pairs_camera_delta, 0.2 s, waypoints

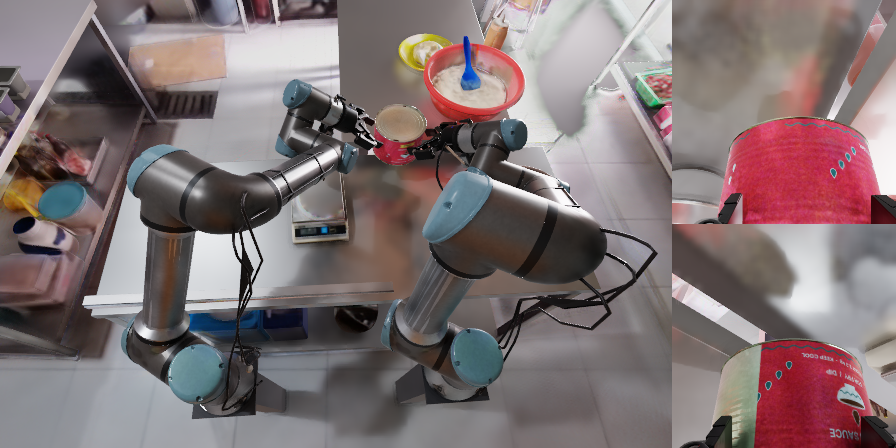R 246 -249 1115, -57 -12 81, -65 68 -35, 88. L 128 -276 1131, 76 18 62, -18 -86 48, 88. Camera 1056, -2 -48 -88

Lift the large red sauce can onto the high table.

R: position x=-12 y=-20 z=+8 rotation rx=-0.1 ry=-0.4 rz=+0.1 | L: position x=-2 y=-20 z=+4 rotation rx=+0.0 ry=+0.9 rz=+0.6 grip=-1
